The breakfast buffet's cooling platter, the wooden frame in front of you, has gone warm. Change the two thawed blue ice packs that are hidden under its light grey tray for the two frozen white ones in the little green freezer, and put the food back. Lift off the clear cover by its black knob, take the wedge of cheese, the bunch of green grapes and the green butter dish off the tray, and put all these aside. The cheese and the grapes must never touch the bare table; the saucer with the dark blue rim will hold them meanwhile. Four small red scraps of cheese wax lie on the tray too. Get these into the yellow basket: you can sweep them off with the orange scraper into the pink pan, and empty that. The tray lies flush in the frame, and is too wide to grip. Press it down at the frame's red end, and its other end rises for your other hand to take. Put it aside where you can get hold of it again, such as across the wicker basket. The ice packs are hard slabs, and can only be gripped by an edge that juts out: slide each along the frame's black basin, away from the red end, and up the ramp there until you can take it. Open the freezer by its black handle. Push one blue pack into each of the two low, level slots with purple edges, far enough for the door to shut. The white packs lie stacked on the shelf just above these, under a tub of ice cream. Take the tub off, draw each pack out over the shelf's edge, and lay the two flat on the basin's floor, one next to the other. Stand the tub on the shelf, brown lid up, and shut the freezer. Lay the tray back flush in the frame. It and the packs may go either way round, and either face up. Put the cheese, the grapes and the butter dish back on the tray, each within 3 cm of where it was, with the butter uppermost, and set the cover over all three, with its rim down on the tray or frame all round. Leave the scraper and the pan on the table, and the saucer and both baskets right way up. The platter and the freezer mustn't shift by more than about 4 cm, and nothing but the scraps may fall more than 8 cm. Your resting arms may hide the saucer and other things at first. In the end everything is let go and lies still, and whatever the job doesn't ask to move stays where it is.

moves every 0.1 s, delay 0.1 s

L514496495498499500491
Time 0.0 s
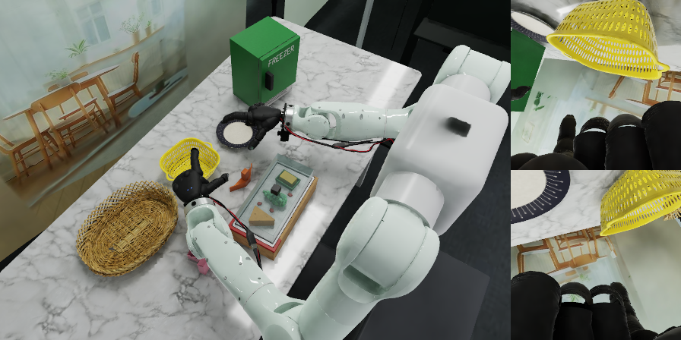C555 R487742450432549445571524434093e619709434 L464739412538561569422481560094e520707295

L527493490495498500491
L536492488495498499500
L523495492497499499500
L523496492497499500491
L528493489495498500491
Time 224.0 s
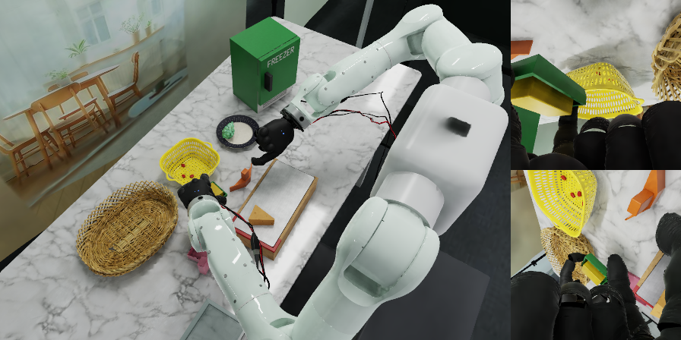C555 R502734428476597506578515560046e609665474 L469745398533588533429500570060e514700285

R494503528501510499505 L535492510
R492503529501511500505 L536492510500499500490
R493504527501510500500 L536493510
R493504527500510500500 L538494510
R492504528500510500500 L538496510500499499490
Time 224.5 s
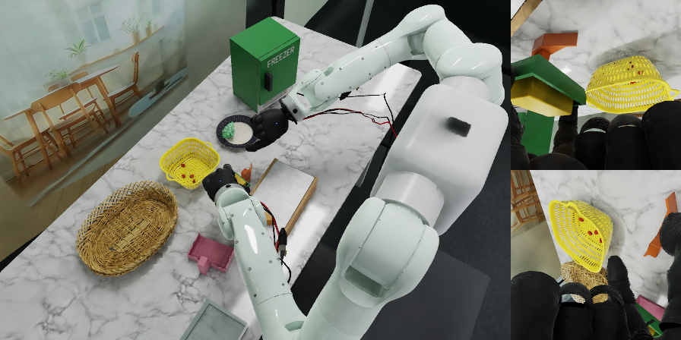C555 R499736442479597511588514545049e610665474 L485741403532589533428500569060e519702284

R491504526501510500500 L537497510
R491504525501510500500 L538499510
R491504525500510500500 L538502510500500499490
R491504525500510500500 L537503509
R489505523501510500505 L537505509499499499490
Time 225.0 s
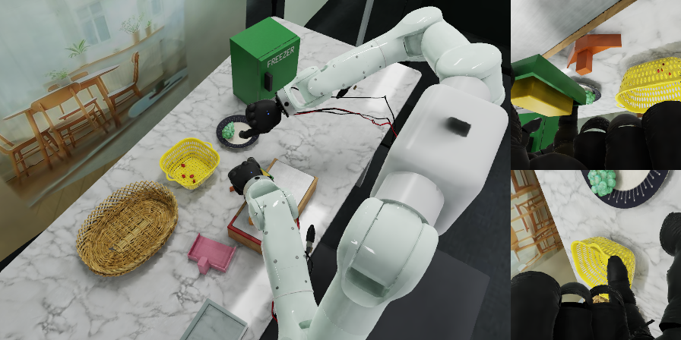C555 R495739455482597516595513529049e608666473 L502740408532589534427500568060e525705286

R488507523501510500505 L538507509
R488508521500509500500 L539507509
R486510522500510500500 L531515507
R484512520501511500500 L524521505
R486511516501509500500e486514493 L518522503499499499490
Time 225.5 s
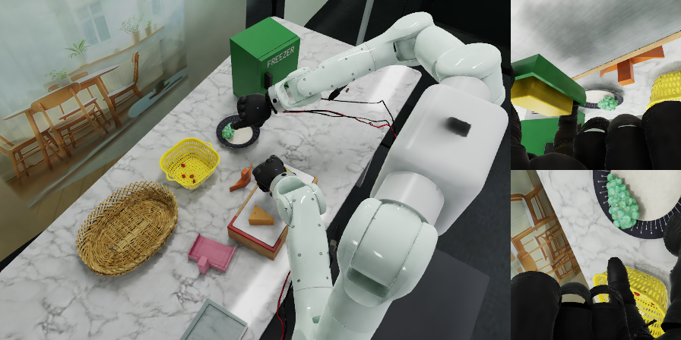C555 R489743467485597520599513511053e603670472 L517744412531589534426501567060e532709289

R488509512500507500500e488513493 L510515502
R490508510500507500500 L505508501
R490507507500506500500 L502506500
R492506505500504500500 L502505500
R493505505500503500500 L502504500
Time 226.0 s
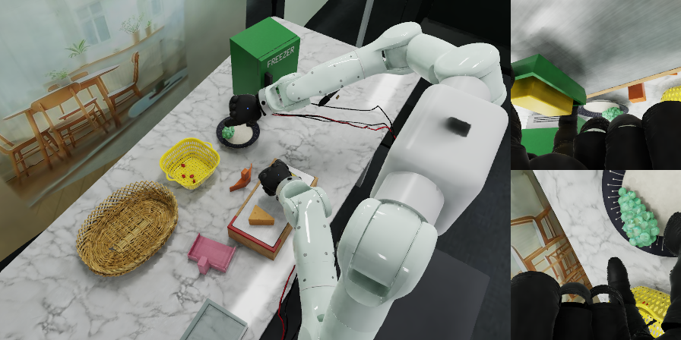C555 R484747472488597522599512500053e597674469 L520750412531589533425502566060e535710290

R494504505500503500500 L502504500
R494504504500503500500 L502504500
R495503503500503500500 L502504500
R497502502 L502504500
R498500501 L503504500
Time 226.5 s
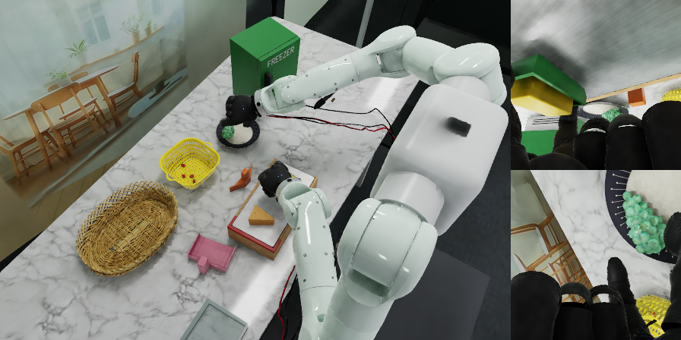C555 R482750474489597523599512495053e594676468 L520751412531589533425501566060e535710290

L503503500
R498499499 L502502500
R498499499 L502501500
L502501500
L502501500
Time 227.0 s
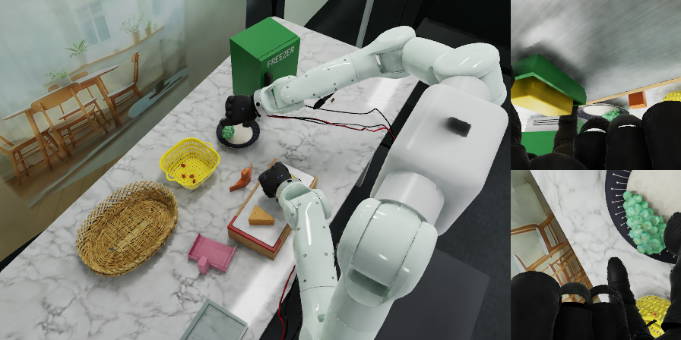C555 R482750474489597523599512495053e593676467 L520752412531589533425502566060e535710290

L502501500
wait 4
R492510503499502500500 L500501500
R484520505499505500500 L500502500
R487526503500504500500 L500502500500500500523
R492528502 L500501500500500500523
